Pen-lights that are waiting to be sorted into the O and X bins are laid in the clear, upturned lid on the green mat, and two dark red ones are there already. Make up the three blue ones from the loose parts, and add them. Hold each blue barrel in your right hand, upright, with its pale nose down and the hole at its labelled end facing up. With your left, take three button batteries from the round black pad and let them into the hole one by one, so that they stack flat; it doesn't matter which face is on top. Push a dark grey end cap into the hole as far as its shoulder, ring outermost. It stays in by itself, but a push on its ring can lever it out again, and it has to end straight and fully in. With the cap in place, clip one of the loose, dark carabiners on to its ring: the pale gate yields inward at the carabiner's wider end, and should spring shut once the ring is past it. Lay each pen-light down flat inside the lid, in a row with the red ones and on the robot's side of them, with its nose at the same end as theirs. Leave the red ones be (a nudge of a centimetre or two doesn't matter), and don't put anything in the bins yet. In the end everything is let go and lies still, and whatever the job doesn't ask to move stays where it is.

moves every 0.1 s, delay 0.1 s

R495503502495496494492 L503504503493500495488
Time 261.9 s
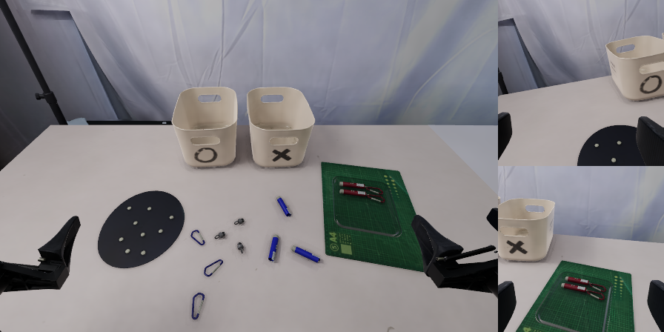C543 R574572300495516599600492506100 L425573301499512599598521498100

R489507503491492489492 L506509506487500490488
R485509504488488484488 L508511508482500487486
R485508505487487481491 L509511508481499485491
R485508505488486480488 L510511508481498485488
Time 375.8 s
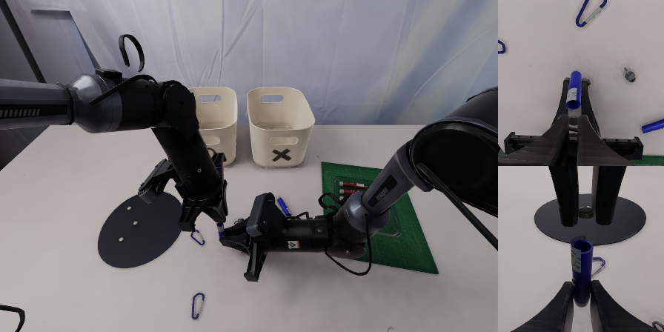C543 R488612316409536520521501598012 L491597315525596493521502598007

L500503498
L499502498
L499501498
L499501498
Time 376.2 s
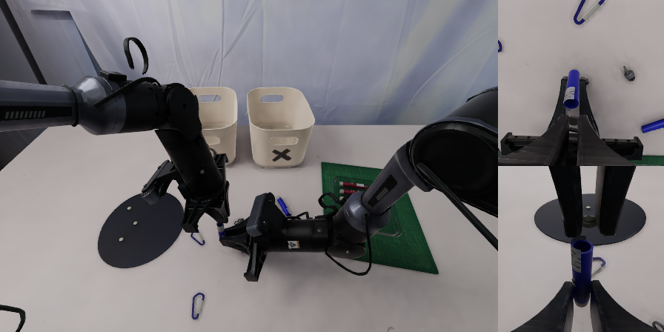C543 R488612316409536520521501598012 L492597315525596493521502598007

L498501498
L498501498
L499501499
hold
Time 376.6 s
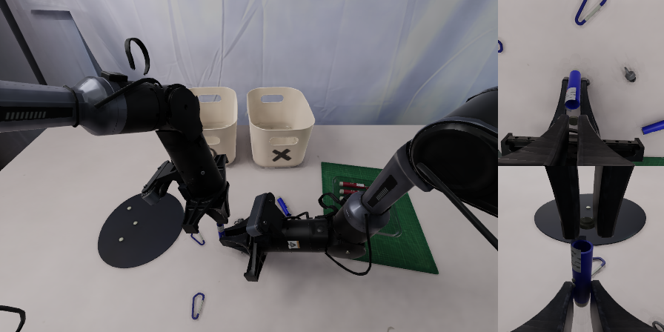C543 R488612316409536520521501598012 L492598315525597493521502598007

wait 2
L499503499
L499506499
L499507499
L500507500
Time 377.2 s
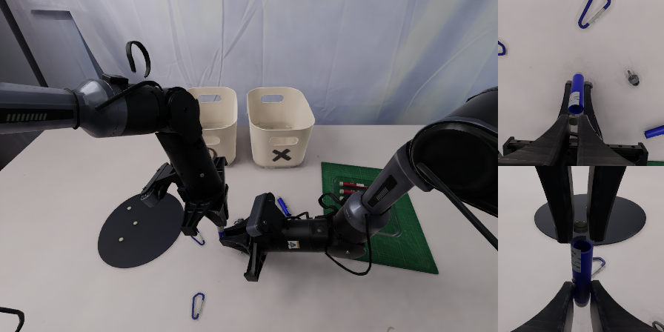C543 R488612316409536520521501598012 L491599314524597492521503598007

L500507500
L501505500
L501503500
L502501501
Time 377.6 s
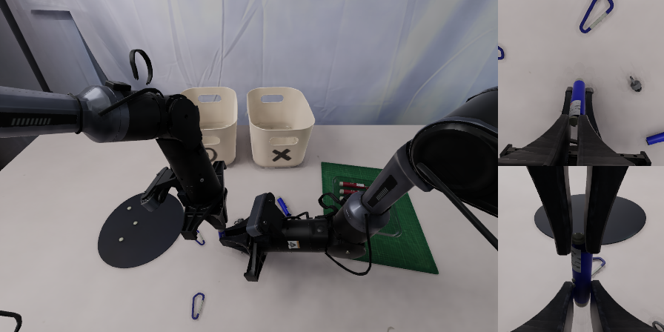C543 R488612316409536520521501598012 L490601314523597493520503598007

hold
hold
L502499500
hold
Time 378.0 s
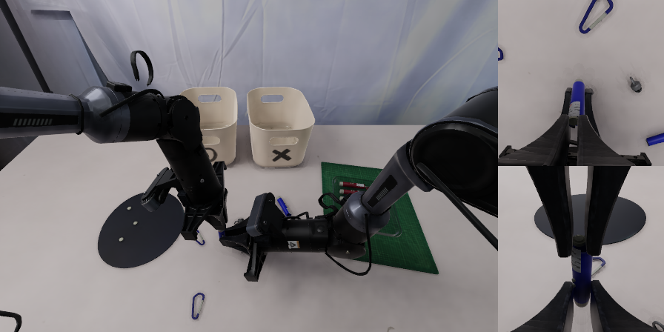C543 R488612316409536520521501598012 L490601314523597493520503598007

hold
hold
hold
hold
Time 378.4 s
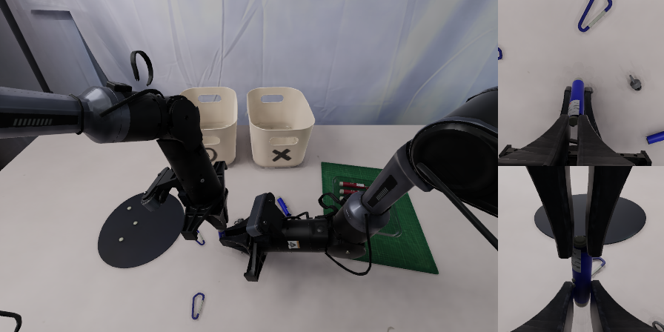C543 R488612316409536520521501598012 L491601314524597493521502598007

hold
L500500501
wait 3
L500500501500500500514
L500500501500500500507
hold
hold
